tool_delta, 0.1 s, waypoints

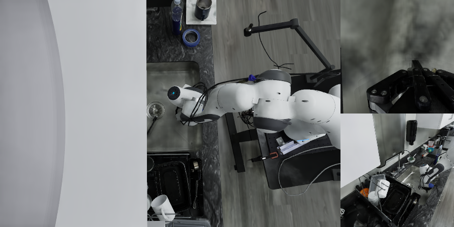R 106 1322 281, 31 95 1, -93 30 -19, 0. Camera 1205, -1 98 18, 100 1 0

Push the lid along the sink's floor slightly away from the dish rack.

R484516514500499498501
